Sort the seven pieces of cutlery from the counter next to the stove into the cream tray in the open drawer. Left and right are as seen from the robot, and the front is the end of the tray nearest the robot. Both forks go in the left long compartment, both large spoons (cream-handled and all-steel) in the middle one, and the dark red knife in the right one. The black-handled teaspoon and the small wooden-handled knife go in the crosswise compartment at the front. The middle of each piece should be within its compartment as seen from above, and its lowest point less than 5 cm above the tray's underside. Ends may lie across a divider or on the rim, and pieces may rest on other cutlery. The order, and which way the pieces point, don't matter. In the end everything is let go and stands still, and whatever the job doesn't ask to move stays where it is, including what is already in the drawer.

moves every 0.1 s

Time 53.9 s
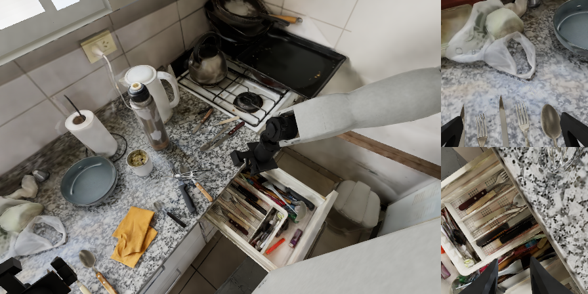C558 R523669337471595488466501594030e636571334 L389649258439560552572515568089e478644141 E457558

R492489572503488499500
R490488569502487499500
R490488569502487499500
R489488570502487499500
R489488570502487500500
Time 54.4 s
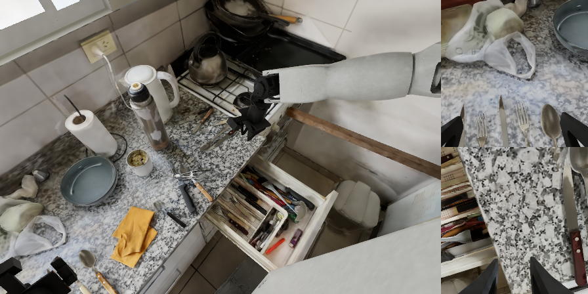C558 R521665370478596484445502583030e626575339 L389649258439560552572515568089e478644141 E457558

R488489565502488500500e470519512
R489491561502488500500e468519511
R490506544501490500500
R495523528500492498500
R494524513499495499500
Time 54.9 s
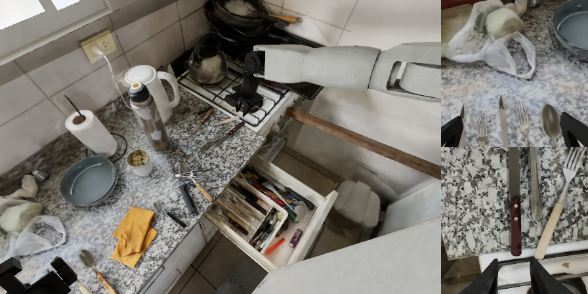C558 R518666394482597483431500573030e614583343 L389649258439560552572515568089e478644141 E457558

R493519505499497500500
R495508501
R498502500
R501498501
R502498502
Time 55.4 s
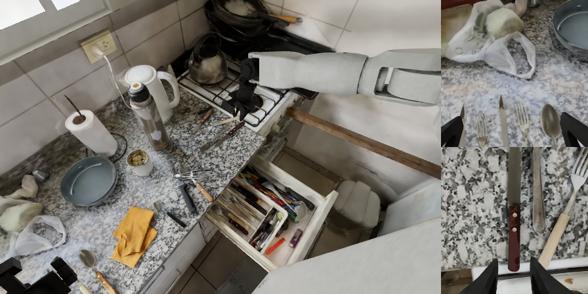C558 R516671393482597481429501571030e610586344 L389649258439560552572515568089e478644141 E457558

R501498502
R501498501
hold
hold
hold
